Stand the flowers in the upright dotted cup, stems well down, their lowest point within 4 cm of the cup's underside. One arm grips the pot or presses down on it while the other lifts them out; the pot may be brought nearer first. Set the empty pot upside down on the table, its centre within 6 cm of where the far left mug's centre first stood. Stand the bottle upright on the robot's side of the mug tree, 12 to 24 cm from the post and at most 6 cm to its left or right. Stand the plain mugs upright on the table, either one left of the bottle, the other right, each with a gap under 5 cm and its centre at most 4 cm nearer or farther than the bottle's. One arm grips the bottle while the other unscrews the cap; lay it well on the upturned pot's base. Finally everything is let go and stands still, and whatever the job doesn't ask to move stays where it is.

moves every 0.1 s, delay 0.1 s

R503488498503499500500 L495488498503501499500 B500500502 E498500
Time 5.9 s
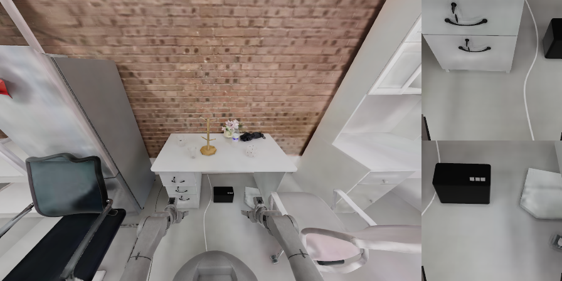C533 R571711350499585553600500502119e559609230 L450710353499587550600502499119e441608229 E500533

R506476497505497501500 L490476497505503499500
R510463493508496502500 L483464493507505499500
R513455491509495502500 L480456490509506498500
R513452489510495501500 L478453488510506499500
R513452489510495501500 L479453488510507499500
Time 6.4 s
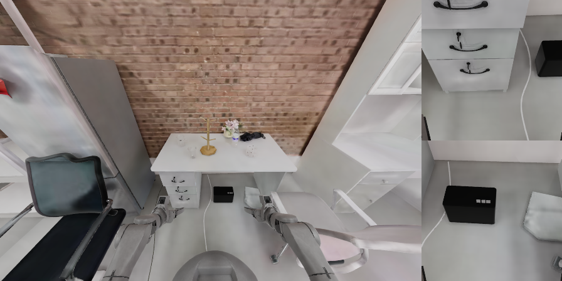C533 R575692348493576564600502509119e566606217 L442690351505579562600501492119e433603216 E500533

R512452488510494502500 L481452488510507498500
R512452489510494502500 L480452488510507498500
R511451489510494502500 L482453488510507498500
R510451489510494502500 L482453489510507498500
R510452490510494501500 L483453489510507498500
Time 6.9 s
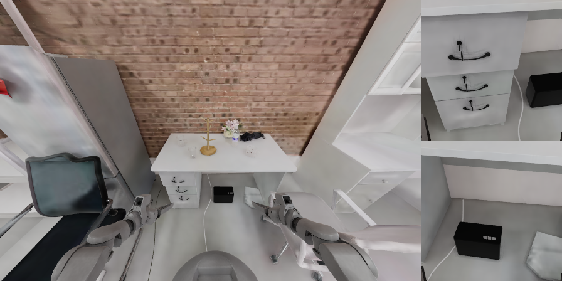C533 R581669345484564575598503518119e574601203 L432667347514567573598499481119e424593200 E500533

R510452490510495502500 L482453489510507499500
R510451490510495502500 L482453489510507498500
R510451490510494502500 L483452490510507498500
R510451490511494502500 L482453490510506498500
R510451490511495502500 L482454490510506498500
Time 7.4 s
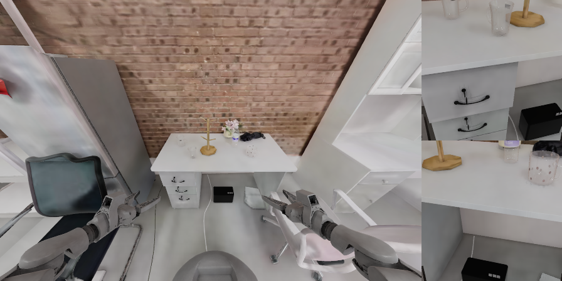C533 R587645341475549584596503528119e579594192 L422641343525551582595501470119e420583189 E500533

R509456491509495502500 L483459491509506498500
R508461493508495501500 L485464492508505498500
R504478496505498500500 L492480496504503499500
R501494498 L498495498
hold
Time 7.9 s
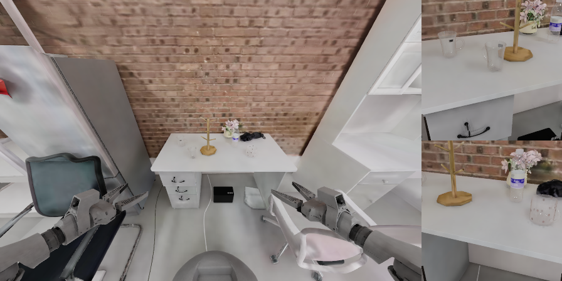C533 R591628338468537587594501534119e580591189 L416625339532540586593503463119e419579186 E500533

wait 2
B505499500
B509497500
B514496500
B518495500
B520494500
B521494500
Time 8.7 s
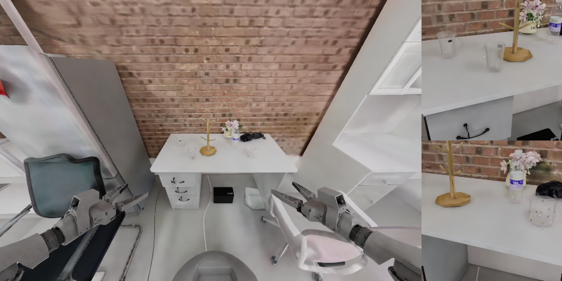C533 R586625342468537587594500534119e575588192 L411622342532540586593503463119e414577189 E500533

B522493500
B522493500
B522493500
B522493500
B522493500
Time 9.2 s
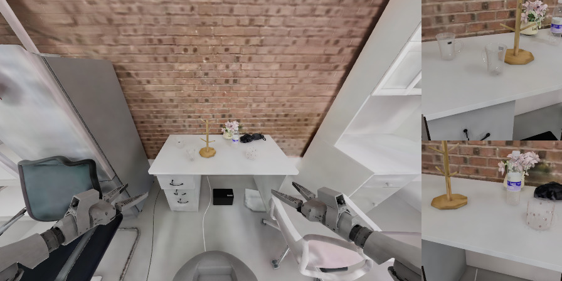C533 R589629340468537587594500534119e578592190 L414626341533540585593503463119e417581187 E500533

B522493500
B522493500
B522493500
B522493500
B522493500
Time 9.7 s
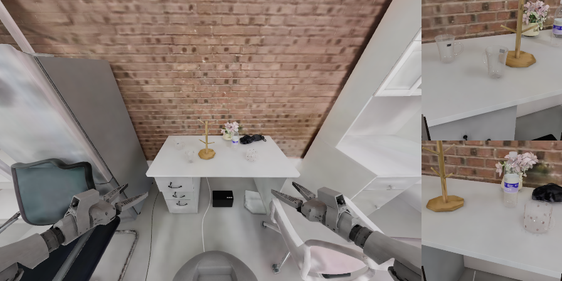C533 R586627342469537588594500533119e574590193 L411624345533540585593503462119e413579192 E500533

B522493500
B522493500
B522493500
B522493500
B522493500
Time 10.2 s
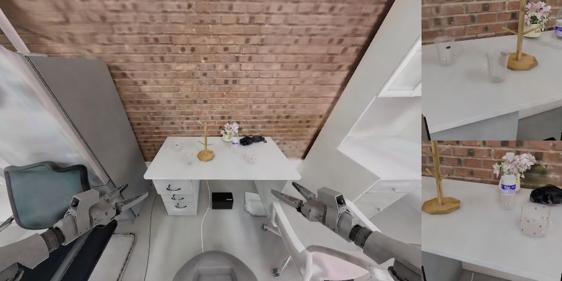C533 R585625342468537587594500534119e575588193 L410622343532540586593503463119e414576190 E500533

B522493500
B522493500
B521493500
B521493500
B521493500
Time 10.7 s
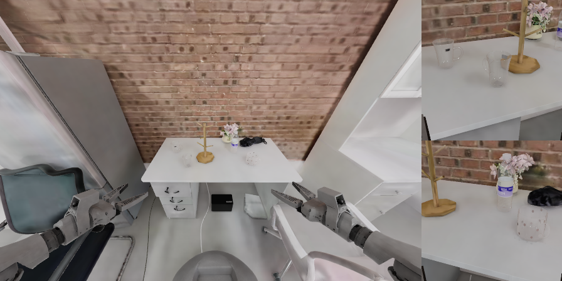C533 R589628341467537587594500535119e579591192 L414625341532540586593503464119e418579188 E500533

B522493500
B522493500
B522493500
B522493500
B522493500
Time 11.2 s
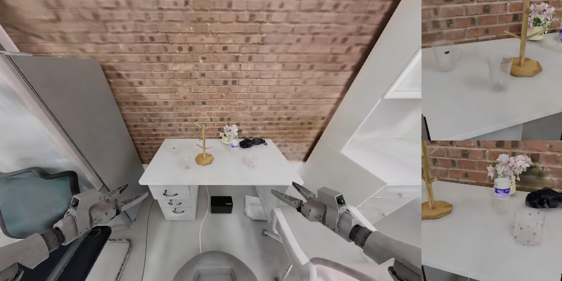C533 R586628340469537588594500533119e574591190 L411625342533540585593503463119e413579189 E500533

B522493500
B522493500
B522493500
B522493500
B522493500
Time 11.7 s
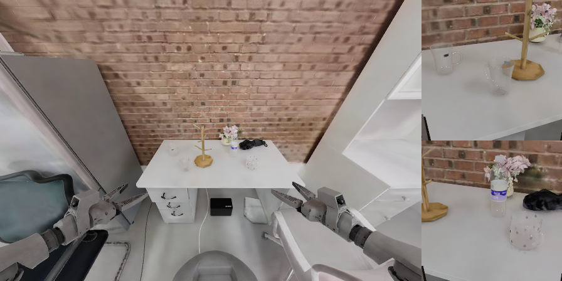C533 R584628337468537587594500534119e573591188 L409625338533540585593503463119e412579185 E500533

B522493500
B522493500
B522493500
B521493500
B521493500
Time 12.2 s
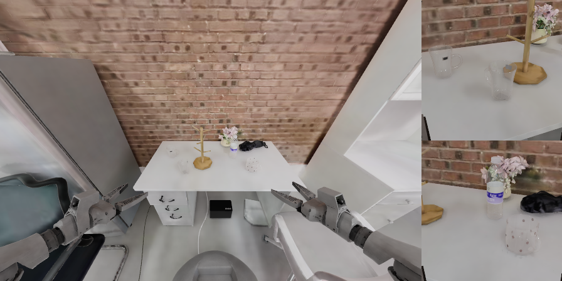C533 R586627338468537587594500534119e575590189 L411624339533540585593503463119e414579186 E500533

B521494500
B522494500
B522493500
B522493500
B522493500
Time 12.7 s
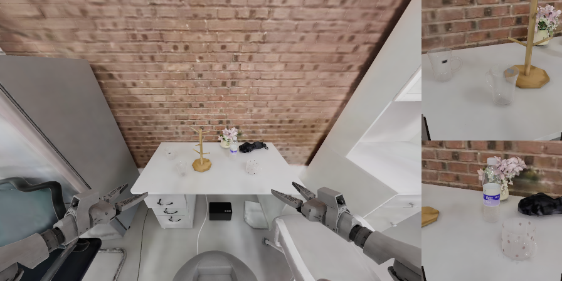C533 R587625336469537588594500533119e575588186 L412622338533540585593503463119e414577185 E500533

B522493500
B522493500
B522493500
B522493500
B522493500
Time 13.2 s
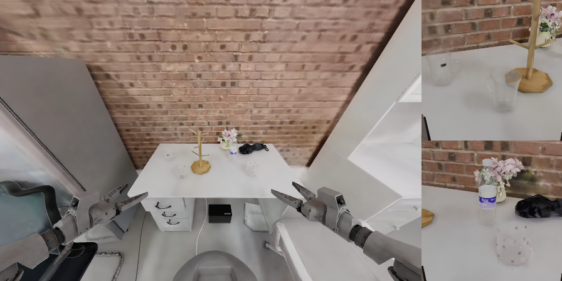C533 R589629342468537587594500534119e578592192 L413626343533540585593503463119e416580190 E500533

B522493500
B522493500
B522493500
B522493500
B522493500
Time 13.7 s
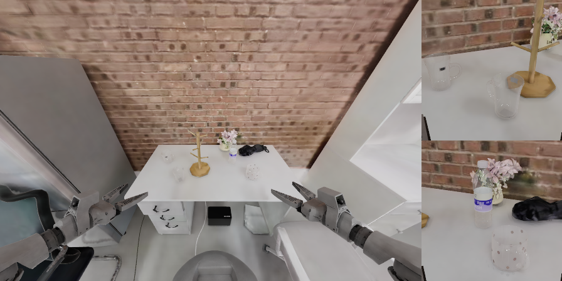C532 R587626341468537587594500534119e576589191 L412623341533540586593503463119e415577188 E500533

B521493500
B521493500
B521493500
B522493500
B522493500
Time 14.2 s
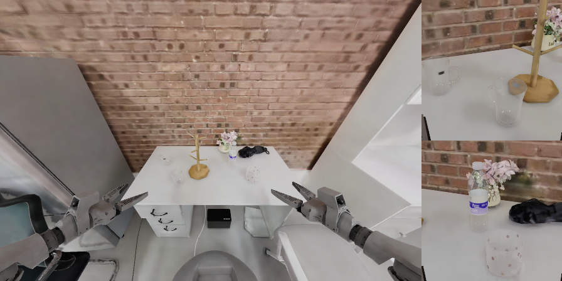C533 R591626341469537588594500533119e578589191 L416623343534540585593503462119e417577190 E500533

B522493500
B522493500
B522493500
B522493500
B522493500
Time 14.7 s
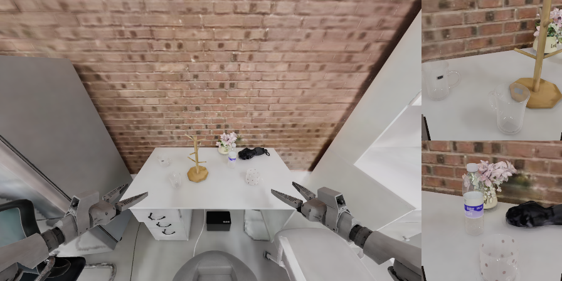C533 R589632338468537587594500535119e579595189 L414629338532540586593503464119e418583185 E500533

B522493500
B522493500
B522493500
B522493500
B522493500
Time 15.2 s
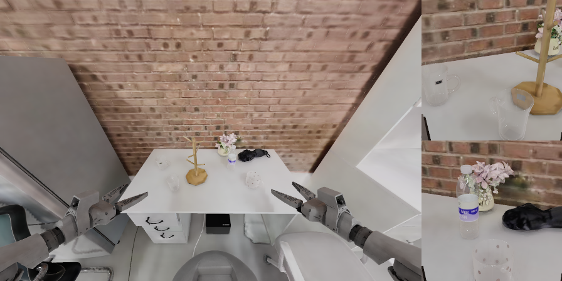C533 R587628339468537587594500534119e576591189 L412625340533540585593503463119e415579187 E500533

B522493500
B522494500
B522494500
B521493500
B521493500
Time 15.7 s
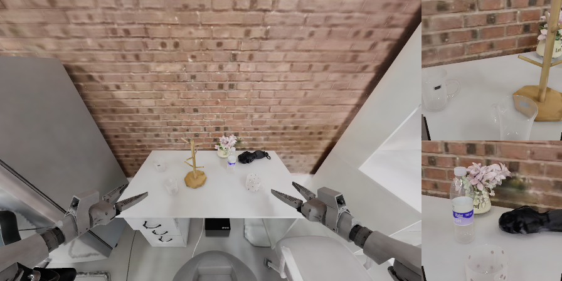C533 R586628334468537587594500534119e575591185 L411625336533540585593503463119e414579182 E500533

B521493500
B522493500
B522493500
B522493500
B522493500
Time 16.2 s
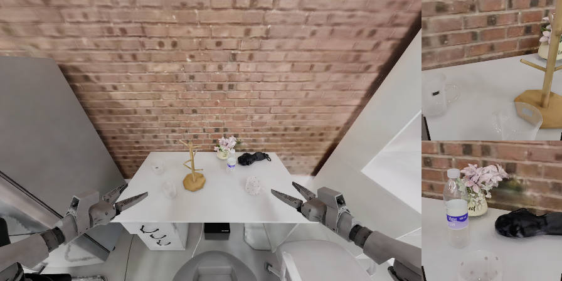C533 R591623339468537587594500535119e581586190 L416620339532540586593503464119e420574186 E500533

B522493500
B522493501
B522493500
B522493500
B522493500
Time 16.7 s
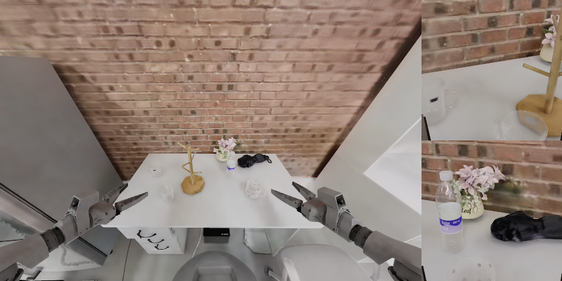C533 R586627339468537587594500534119e575590189 L410624340533540585593503463119e414578187 E500533

B522493500
B522493500
B522493500
B522493500
B522493500
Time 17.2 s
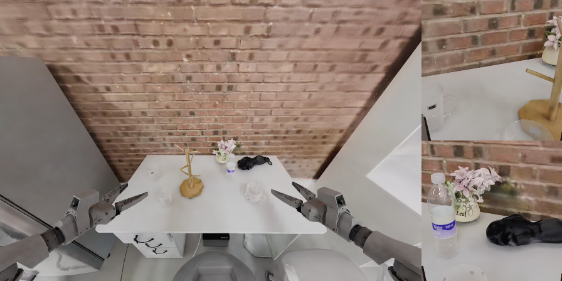C533 R584627342468537587594500534119e573590192 L409624343532540586593503463119e412578190 E500533

B521493500
B521493500
B521493500
B522493500
B517495500
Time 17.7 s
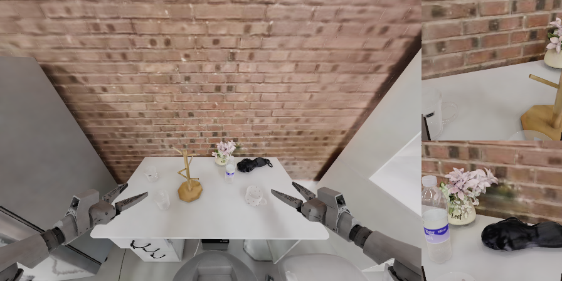C532 R584623340468537587594500534119e573586190 L409620341533540585593503463119e411575188 E500533

B512496500
B508497500
B505498500
hold
hold
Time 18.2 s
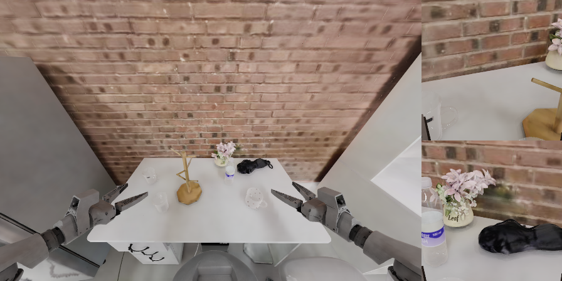C533 R587630340467537587594500535119e577593190 L412627339532540586593503464119e416581187 E500533

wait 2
L505506499497503502500e495499503
L516522494490511506500e481496513
L522536487482518511500e467493525
L514538481478520513500e460489533
L502529481480516513500e463487533
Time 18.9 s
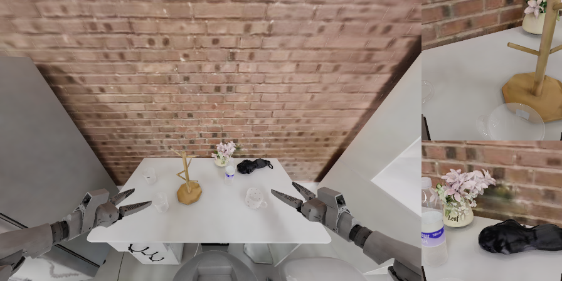C533 R587630340467537587594500535119e577593190 L419641333542562566583503445119e407579192 E500533

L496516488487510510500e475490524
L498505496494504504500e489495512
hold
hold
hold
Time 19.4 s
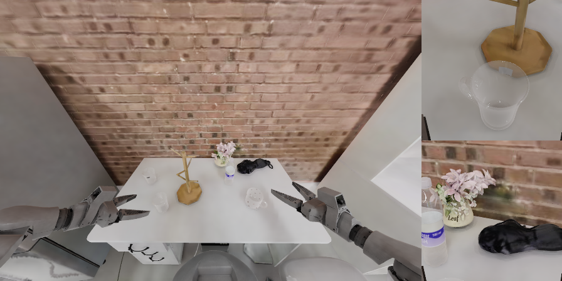C533 R587630340467537587594500535119e577593190 L418645330541573554578502438119e399576200 E500533

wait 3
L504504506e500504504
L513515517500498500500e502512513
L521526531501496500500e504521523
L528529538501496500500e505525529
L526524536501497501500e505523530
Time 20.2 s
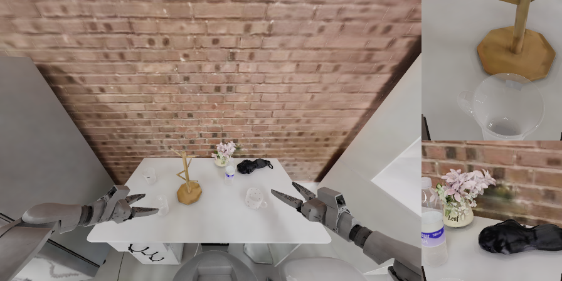C533 R587630340467537587594500535119e577593190 L428655340541573555580501439119e400582206 E500533

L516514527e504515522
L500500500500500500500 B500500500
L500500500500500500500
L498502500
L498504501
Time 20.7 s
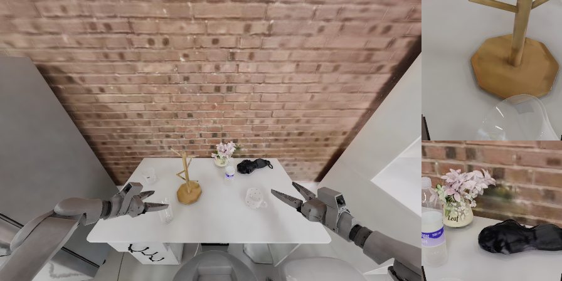C533 R587630340467537587594500535119e577593190 L433657344542572555579501439120e401586211 E500533

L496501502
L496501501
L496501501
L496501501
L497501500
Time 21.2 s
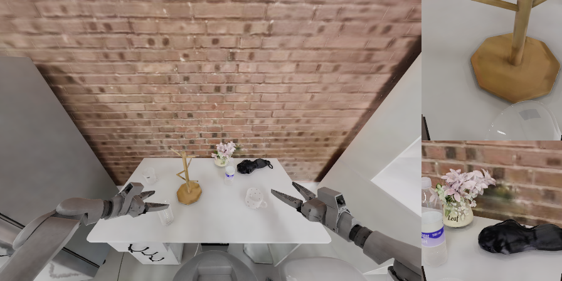C533 R587630340467537587594500535119e577593190 L433657344541572555579501439120e401586211 E500533

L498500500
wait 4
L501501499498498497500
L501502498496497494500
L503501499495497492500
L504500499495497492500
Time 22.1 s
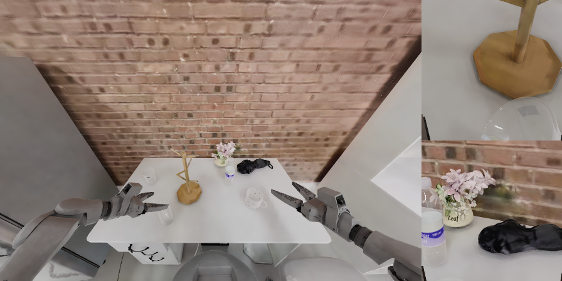C533 R587630340467537587594500535119e577593190 L432658344542573554581496442120e401586212 E500533

L504499500495496493500
L505499499495496492500
L505499499495497492500
L504500499495497492500
L504499500495497492500
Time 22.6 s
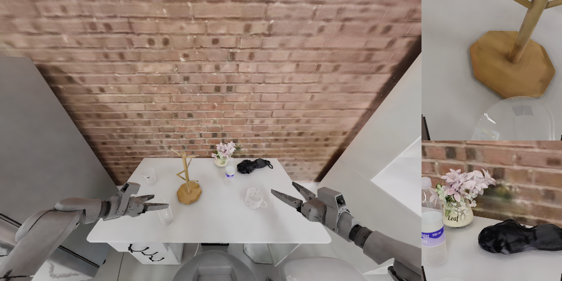C533 R587630340467537587594500535119e577593190 L432659343548572550584481449120e401588215 E500533

L504499500495496492500
L505499500495496492500
L505499499496497492500
L505498499496497492494
L505499499495496492494
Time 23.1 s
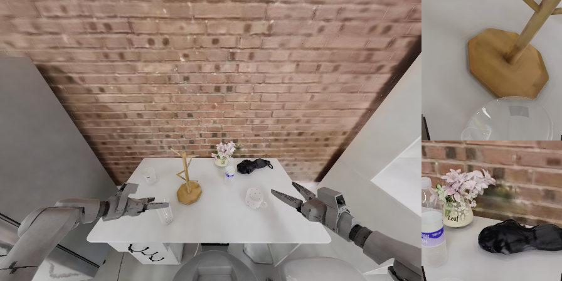C533 R587630340467537587594500535119e577593190 L433660342553570548584466457118e401589218 E500533

L505499500495496491500e495497507
L505498500495497492500e494496507
L501501499495497494494
L504500499495497492494
L505499499495497491500
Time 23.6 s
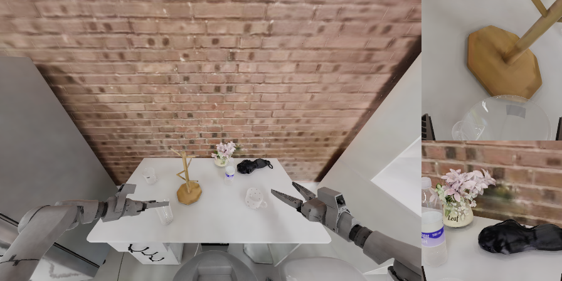C533 R587630340467537587594500535119e577593190 L433661341558567545581452466109e400589221 E500533

L505499500495496492500
L505498501498498495500
L504497501e495495500
L503496501e494494500
hold
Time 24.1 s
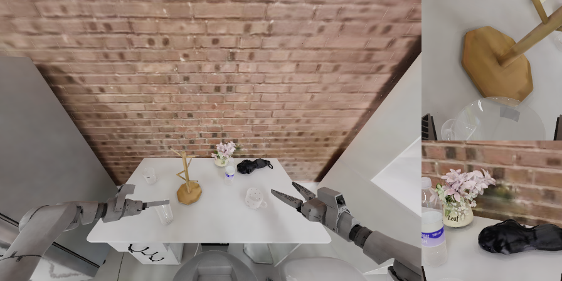C533 R587630340467537587594500535119e577593190 L434661341562564545578444472107e400589223 E500533

L502500500
L503499500
L502499500
L502498500
L502499500
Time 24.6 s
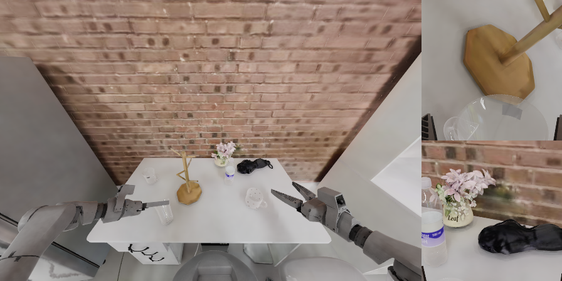C533 R587630340467537587594500535119e577593190 L434661341562564544578444472107e399589223 E500533

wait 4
L501499499
L502498499
L501499499500500500460
L499500500499499500460
L499500500499499500460
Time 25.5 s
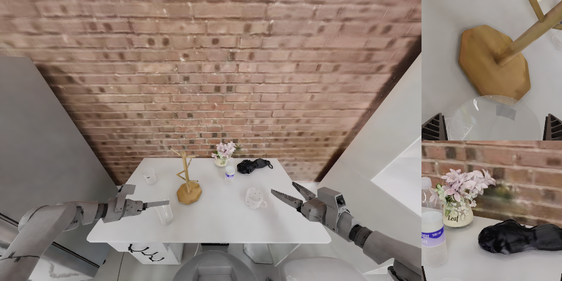C533 R587630340467537587594500535119e577593190 L436661341563564544577444471087e399589223 E500533

L499500501500500501460
L498500501500500501460
L498500501500500500460
L499494501
L500488500
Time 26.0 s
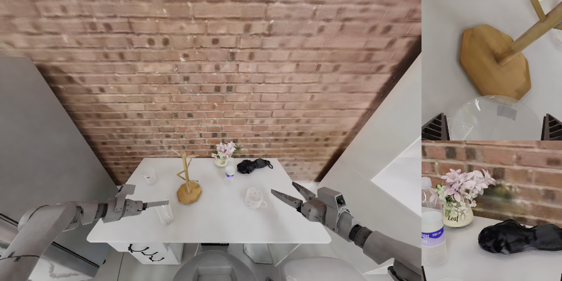C533 R587630340467537587594500535119e577593190 L435661341563564544578444472085e399588223 E500533

L500480501
L501477500
L504480496507502503490e496490482
L507483492513505507490e500489468
L507489484514506508490
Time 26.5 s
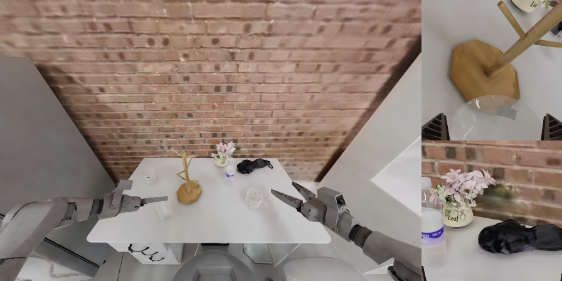C533 R587630340467537587594500535119e577593190 L436651341561563547579448467085e398586219 E500533

L508489484514506508490
L510488484514506507490
L510487485514506507490
L509488485514506507490
L509487485515507507490
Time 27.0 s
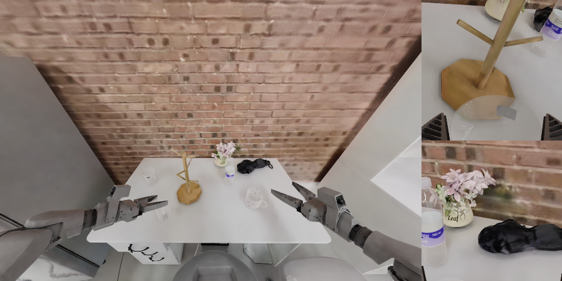C533 R587630340467537587594500535119e577593190 L439644335557559557581472448085e403582202 E500533

L509487485515506507490
L509487485514506507490
L509486485514506507490
L508486486515506507490
L506492490509504504490
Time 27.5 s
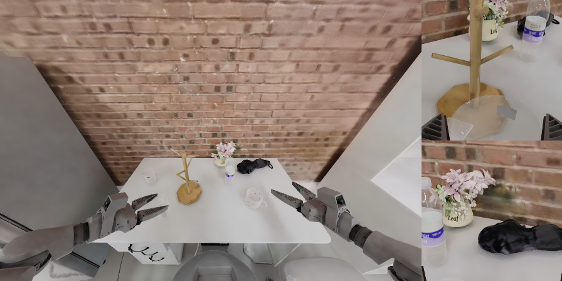C533 R587630340467537587594500535119e577593190 L443637329556551566577499436085e409579190 E500533

L503498494
L502501497
L502501497
L501501498
L501501498
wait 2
